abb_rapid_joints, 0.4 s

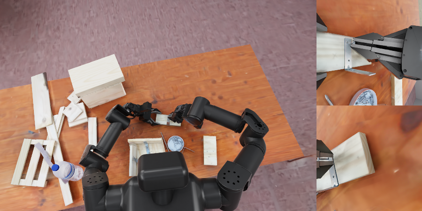R joints -63 -44 75 -107 110 -61 3, 438 -82 41, 25 41 -88, -86 51 0, 6. L joints -33 22 -42 -75 1 7 -72, 440 -9 18, -15 -81 -57, -98 19 -1, 64. Camera -10 0 1226, 41 -1 -91, -7 -100 -2
T_ROB_R: MoveAbsJ [-63.4,-43.8,74.8,-107.3,110.3,-61.1,2.5], vmax, fine, tool0;
T_ROB_R: g_MoveTo 5.9;
T_ROB_L: MoveAbsJ [-33.4,22.0,-41.5,-74.5,1.0,7.2,-71.9], vmax, fine, tool0;
T_ROB_L: g_MoveTo 64.1;

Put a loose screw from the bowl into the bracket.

T_ROB_R: MoveAbsJ [-63.0,-43.7,75.2,-106.9,110.9,-60.4,2.4], vmax, fine, tool0;
T_ROB_R: g_MoveTo 0.0;
T_ROB_L: g_MoveTo 23.5;
